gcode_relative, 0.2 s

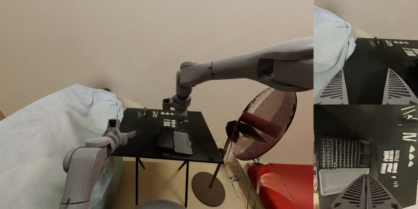R 488 -100 97, 24 -1 -97, 97 -7 24, 2. L 441 216 83, 84 0 -54, 0 -100 0, 119. Base. Camera -116 26 598, 86 0 -50, 0 -100 0

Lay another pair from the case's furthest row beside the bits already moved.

T1 G91 G1 X8.6 Y-6.7 Z-2.6 A-0.4 B-1.6 C0.2 S0.0
